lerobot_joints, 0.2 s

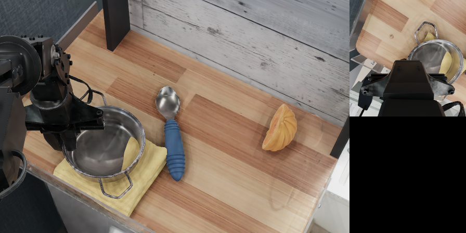R joints 32 8 35 2 44 -1, 226 142 42, 1 1 -100, 53 -85 0, 6. Camera 12 -137 609, 46 27 -85, 52 -86 0
{"j1.pos": 31.8, "j2.pos": 8.2, "j3.pos": 35.4, "j4.pos": 1.9, "j5.pos": 44.3, "j6.pos": -1.4, "grip.pos": 12}

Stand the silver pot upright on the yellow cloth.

{"j1.pos": 31.8, "j2.pos": 8.6, "j3.pos": 35.4, "j4.pos": 2.0, "j5.pos": 43.9, "j6.pos": -1.6, "grip.pos": 43}
